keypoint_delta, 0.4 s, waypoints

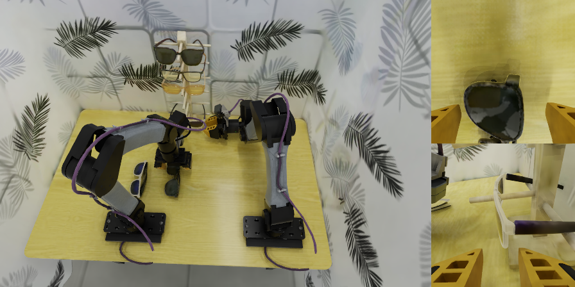R -41 821 574, -99 11 6, 7 13 99, 27. L -152 834 404, 5 100 -5, 100 -5 -4, 73. Camera 871, 0 86 52, 100 0 0

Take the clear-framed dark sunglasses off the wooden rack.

R480501507502496479495496488 L480436498490500513517501500
